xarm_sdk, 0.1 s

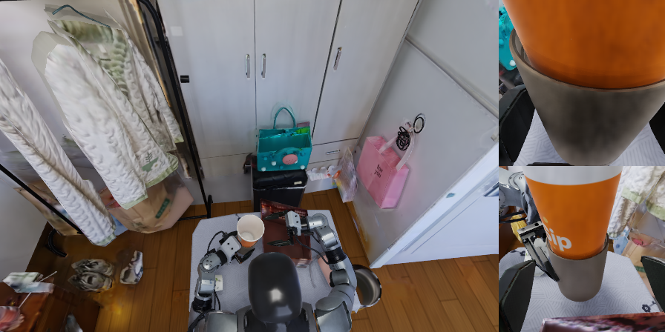R 289 -15 224, -1 99 -17, 100 3 8, 82. L 285 66 156, 58 -76 -30, -81 -56 -17, 75. Camera -104 70 1063, 63 -3 -77, -6 -100 -1
right.set_servo_cartesian([289.2, -15.2, 224.1, 152.8, -79.3, 118.2])
right.set_gripper_position(850)
left.set_servo_cartesian([284.6, 65.7, 156.3, -150.5, -70.1, -83.7])
left.set_gripper_position(784)

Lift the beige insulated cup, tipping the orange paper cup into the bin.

right.set_servo_cartesian([281.6, -8.0, 232.9, 142.8, -79.9, 130.7])
left.set_servo_cartesian([284.6, 65.7, 156.2, -150.6, -70.1, -83.6])
left.set_gripper_position(746)
